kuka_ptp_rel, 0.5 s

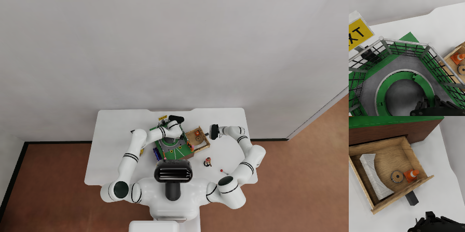R joints 40 81 -133 -50 -85 -38 90, 483 -277 86, 42 26 -87, 91 -5 42, 0. L joints -89 -110 148 44 103 65 -232, 408 -19 130, 21 -4 -98, -22 -98 0, 17. Camera -129 -25 1441, 48 2 -88, -1 -100 -2

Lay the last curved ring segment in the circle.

L: PTP_REL {A1 0.38, A2 0.14, A3 0.13, A4 0.00, A5 -0.02, A6 -0.19, A7 0.82}
L: GRIP(14.0)
